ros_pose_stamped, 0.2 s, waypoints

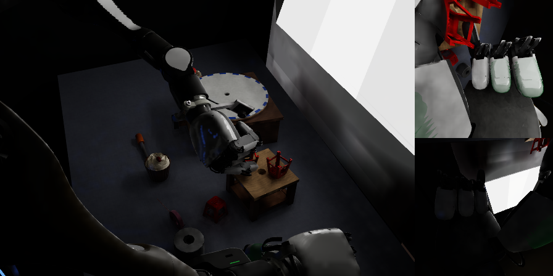R 457 -310 142, 27 80 -53, -96 29 -4, 95, tips 25 135 70, 27 12 78, 19 75 5, 35 73 -7, 50 72 -24. L 502 -44 96, 34 -4 -94, -12 -99 0, 26, tips 39 -103 66, 38 -51 69, 19 -76 8, 34 -74 -5, 46 -74 -24. Camera 222 -608 667, 25 73 -64, 95 -32 0
right_pose: {position: {x: 0.4571, y: -0.3103, z: 0.1422}, orientation: {x: -0.528, y: 0.698, z: 0.273, w: 0.400}}
right_gripper: {position: 0.0950}
right_thumb: {thumb_x: 0.0249, thumb_y: 0.1346, thumb_z: 0.0697}
right_index: {index_x: 0.0269, index_y: 0.0122, index_z: 0.0784}
right_middle: {middle_x: 0.0192, middle_y: 0.0754, middle_z: 0.0049}
right_ring: {ring_x: 0.0353, ring_y: 0.0730, ring_z: -0.0072}
right_little: {little_x: 0.0497, little_y: 0.0721, little_z: -0.0242}
left_pose: {position: {x: 0.5016, y: -0.0442, z: 0.0958}, orientation: {x: 0.983, y: -0.059, z: 0.175, w: 0.010}}
left_gripper: {position: 0.0258}
left_thumb: {thumb_x: 0.0392, thumb_y: -0.1032, thumb_z: 0.0657}
left_index: {index_x: 0.0379, index_y: -0.0514, index_z: 0.0687}
left_middle: {middle_x: 0.0192, middle_y: -0.0760, middle_z: 0.0081}
left_ring: {ring_x: 0.0341, ring_y: -0.0735, ring_z: -0.0054}
left_little: {little_x: 0.0458, little_y: -0.0737, little_z: -0.0241}

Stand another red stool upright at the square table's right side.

right_pose: {position: {x: 0.4542, y: -0.2937, z: 0.1427}, orientation: {x: -0.499, y: 0.693, z: 0.322, w: 0.409}}
left_pose: {position: {x: 0.5007, y: -0.0441, z: 0.1059}, orientation: {x: 0.983, y: -0.056, z: 0.174, w: 0.012}}
left_gripper: {position: 0.0093}
left_thumb: {thumb_x: 0.0391, thumb_y: -0.1040, thumb_z: 0.0658}
left_index: {index_x: 0.0379, index_y: -0.0513, index_z: 0.0687}
